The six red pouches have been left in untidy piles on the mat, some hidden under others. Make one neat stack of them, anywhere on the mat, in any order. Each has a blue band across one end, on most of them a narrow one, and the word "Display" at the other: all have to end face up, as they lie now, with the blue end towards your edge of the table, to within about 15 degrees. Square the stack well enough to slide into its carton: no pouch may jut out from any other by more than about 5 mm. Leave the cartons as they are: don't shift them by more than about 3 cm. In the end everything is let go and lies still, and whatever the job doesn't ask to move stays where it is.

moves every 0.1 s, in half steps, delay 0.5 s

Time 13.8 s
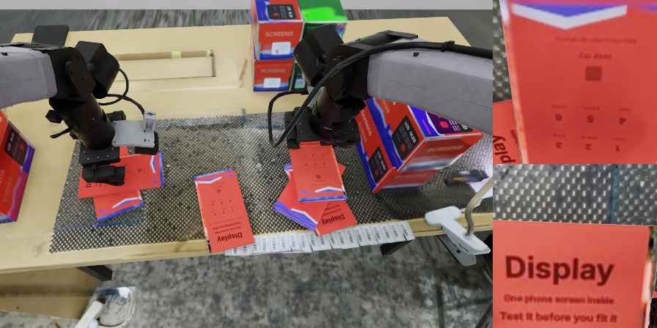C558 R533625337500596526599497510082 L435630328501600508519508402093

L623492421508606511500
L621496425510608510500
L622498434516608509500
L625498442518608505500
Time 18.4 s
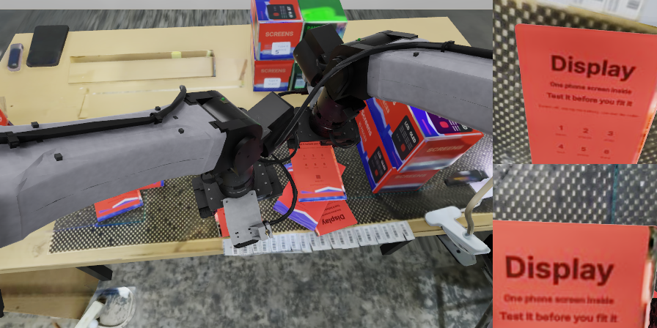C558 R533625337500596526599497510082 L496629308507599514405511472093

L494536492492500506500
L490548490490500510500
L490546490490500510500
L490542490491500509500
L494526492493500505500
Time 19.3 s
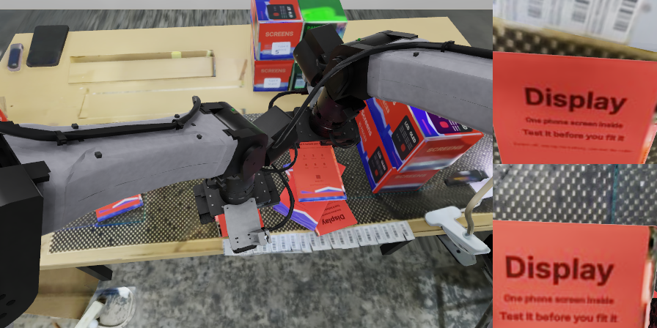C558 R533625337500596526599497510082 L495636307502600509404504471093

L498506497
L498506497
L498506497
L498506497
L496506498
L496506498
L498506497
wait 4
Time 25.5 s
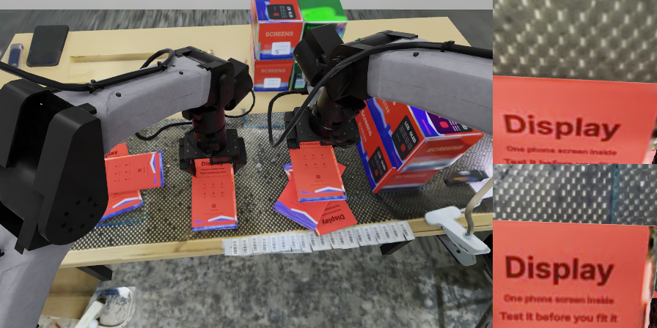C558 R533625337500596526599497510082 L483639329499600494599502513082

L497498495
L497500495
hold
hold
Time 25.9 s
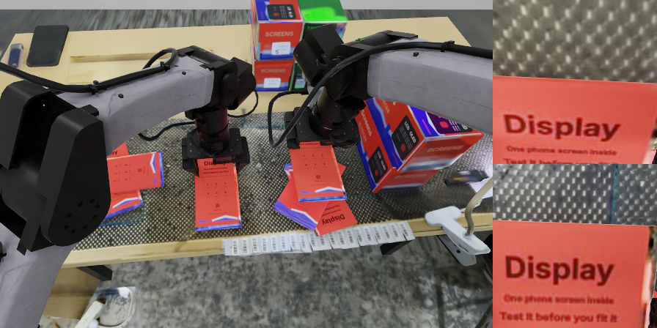C558 R533625337500596526599497510082 L485639329499600494599501514082

hold
L497500500500500500514
L498500501500500500513
L499500498500502500509
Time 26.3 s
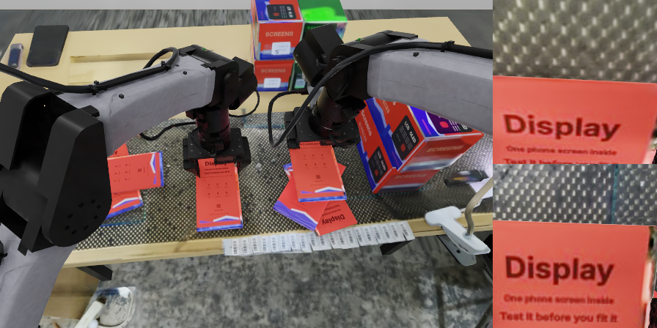C558 R533625337500596526599497510082 L486638329500600493599501514082

hold
hold
hold
L500492503503500500500
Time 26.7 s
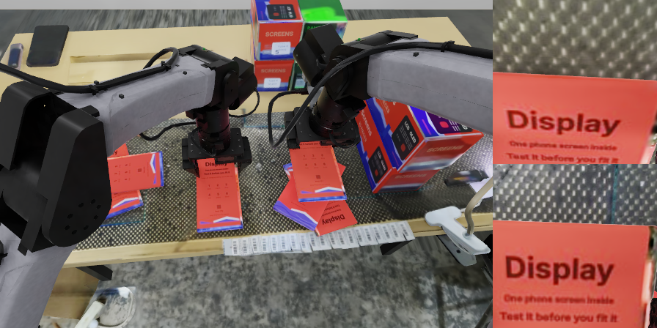C558 R533625337500596526599497510082 L486638329500600493599501514089

L501484504504500499500
L503466508508500497500
L505448511513500494500
L508426514516500491500
L510406518521500488500
R495502496 L499398516521494488500
R487502492 L486402512519486492500
R462508480500496500500 L446420506517456496500
R436514467500494500500 L411440501516430499500
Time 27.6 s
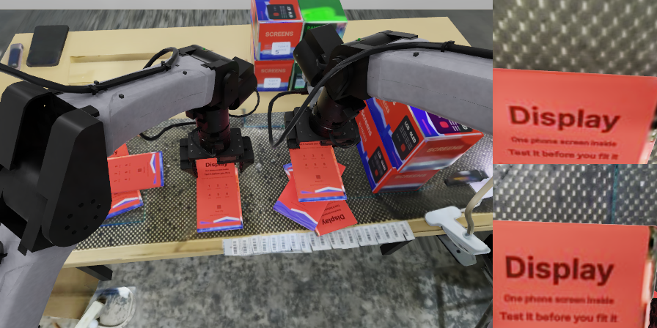C558 R533625337500596526599497510082 L486638328500600493599501514093

R405522451499490498500 L371454507519400499500
R392528446500492497500 L357454529532380500500
R393534448499494496500 L352460540538372505500
R394528457502496496500 L354466543540368509500
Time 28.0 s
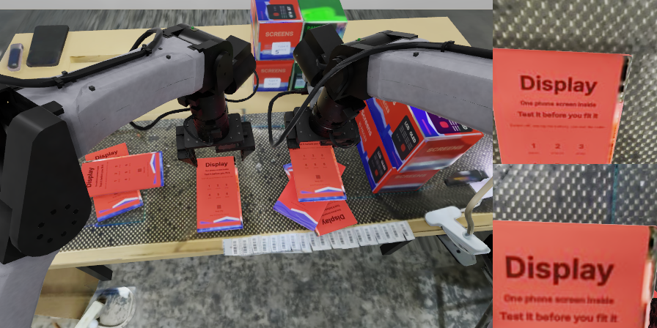C558 R532625337500596526599497510082 L486628329504600500599496517093

R404520467505498497500 L353474541539366514500
R416516471507500495500 L347480536536366516500
R445512480507502495500 L352482532533372519500
R470510489507504495500 L357480529529380521500
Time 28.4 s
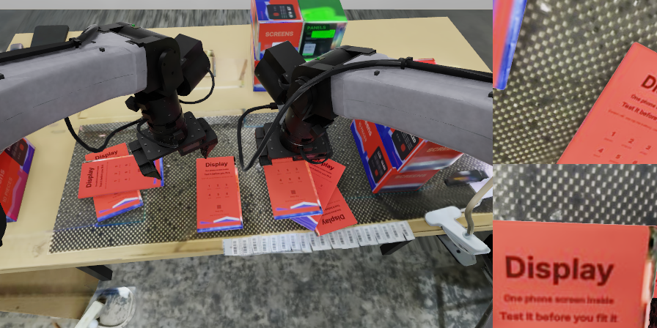C558 R517628328498597524598498518082 L466624324500600500581500559093

R494506502505506494500 L393478526528410519500
R503502508505506494500 L424478521523436516500
R506502508505504494500 L457480518519462513500
R506504505504502495500 L471478518517478510500
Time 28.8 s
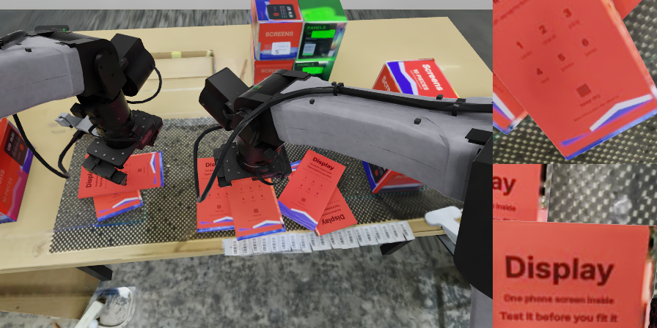C558 R501631321496597524597499523082 L446625325491599505537498593093

R508504504503502493500 L477478519514486510500
R508504504503502493500 L478478518513490508500
R508504504504502495500 L480478517513492508500
R506504501 L480478517513494508500
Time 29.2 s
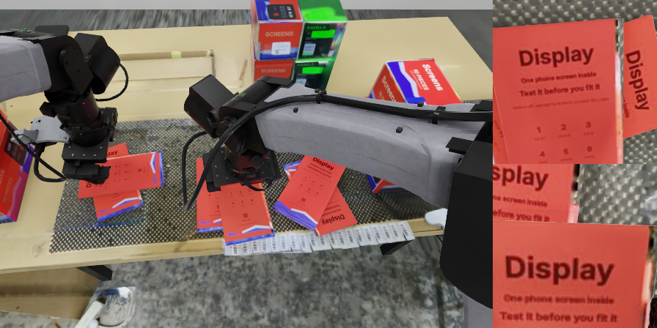C558 R496631319496597525597499523082 L429625326481598504488493599093

R504502499 L483480517512496506500
R503504498 L489480515511498505500
R500504497 L494484512509500503500
R499504496 L499490508
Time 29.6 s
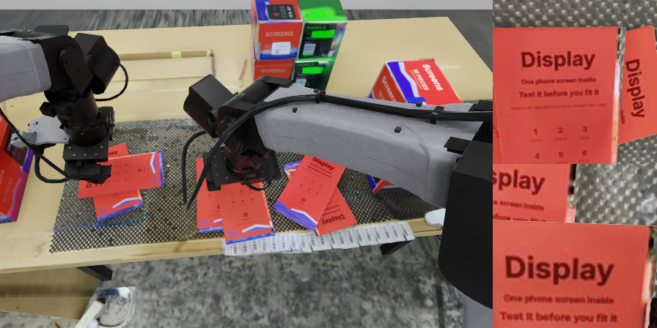C558 R497631320497597526598497522082 L428625327480598504482492598093

R499504496 L501496504
R500504497
R502504496 L503504498
R502504499 L502504496
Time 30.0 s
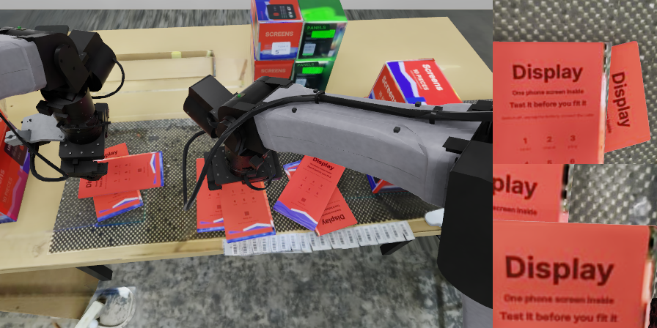C558 R497631321498596527598496521082 L426623328477597507481488597093

R502504499 L502504496
R502500499 L502504496
L502504496
L502504496
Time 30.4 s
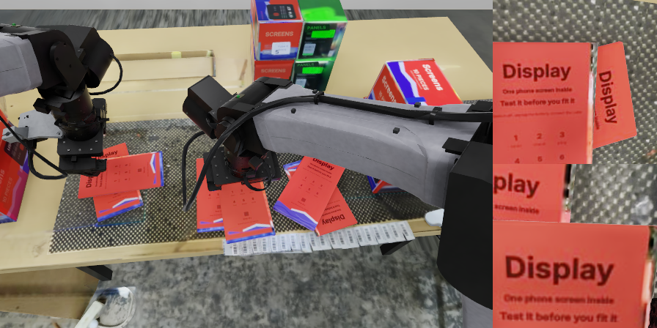C558 R497631320498596527598496521082 L425622329476597510481485597093

L502504496
hold
hold
hold
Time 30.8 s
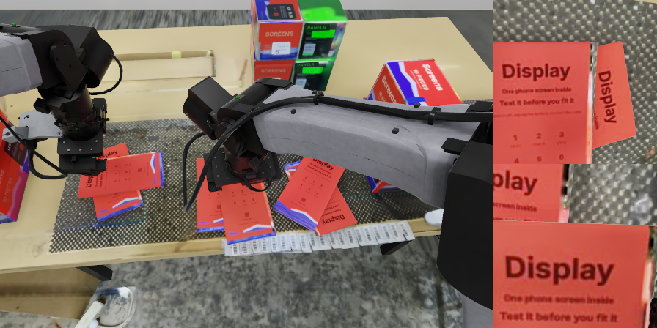C558 R497632320498596527598496521082 L425622329476597510481485597093

hold
R492500506 L499508498497500500500
R485504510500502500500 L498516497494498499500
R466512524498506501500 L496540491486498500500
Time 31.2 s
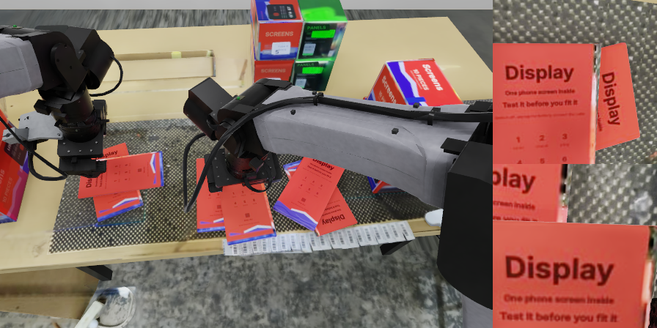C558 R498632320499596526598495521082 L425622329476597510481486597093

R444518539500510503500 L492566486478498503500
R441516541500512503500 L492578481475498503500
R450514530500512500500 L491582480472498502500
R469510515499508498500 L492566481477498502500
R481506508498506497500 L491556484481498501500
R489506505498506497500 L494544487484498501500
R489506508 L494538487486498500500
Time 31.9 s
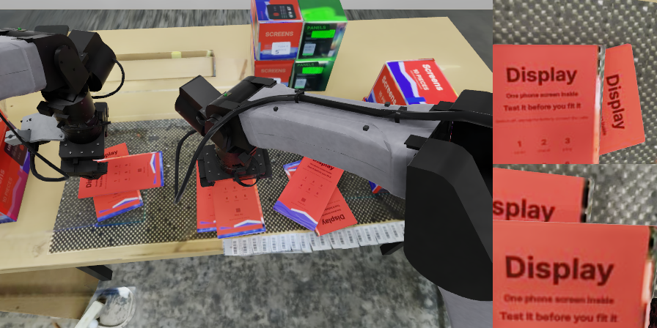C558 R494634323499596527598496519082 L425624328476597508481487597093

R492506506 L495534489488498501500
R493504505 L496528491488498501500
R495500503 L496526491490498500500
R495498503 L496528491490500500500
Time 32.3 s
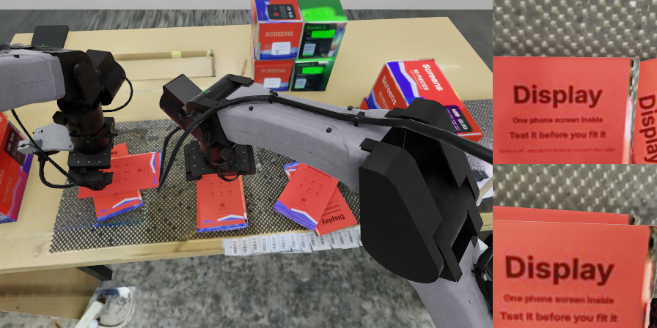C558 R486637327499596526599497515082 L425633326474597499480496598093

R495498503 L496526491490500500500
R497498502 L496522491491500501500
R496498501 L498514494
L500504497
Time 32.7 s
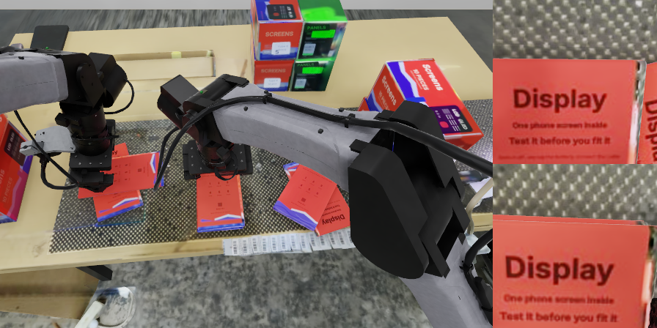C558 R486638328499597526599497514082 L425634326474597498480497598093

hold
hold
hold
hold
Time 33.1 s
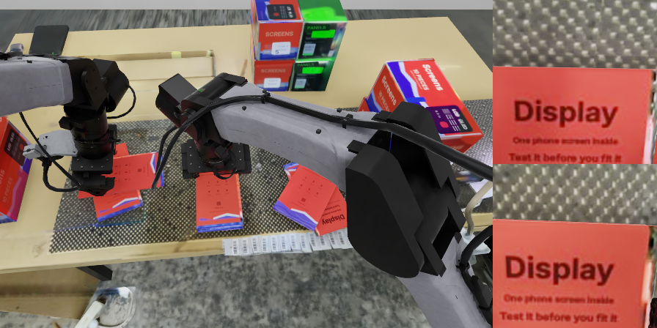C558 R485638329499597526599497513082 L424637325474596494480501598093

hold
R501500502500500500514 L499498498499500498483
R501500502500500500513 L499498498499500498483
R501500502500500500509 L499498498499500498490
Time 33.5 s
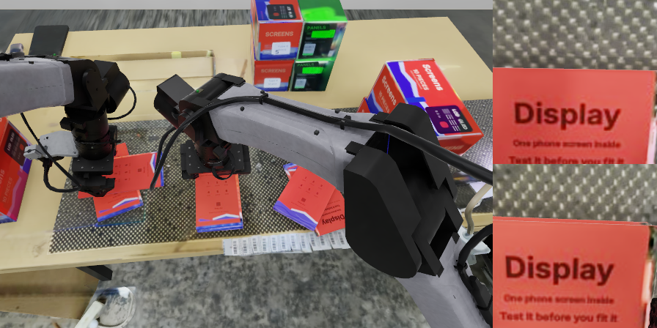C558 R485638328500597526599496513082 L424637325474596494480501598093

L499498498499500498495
L500498500499500498495
L502500499499500498495
R501494502501500502500 L503492500502500499505
R498486501 L502486503
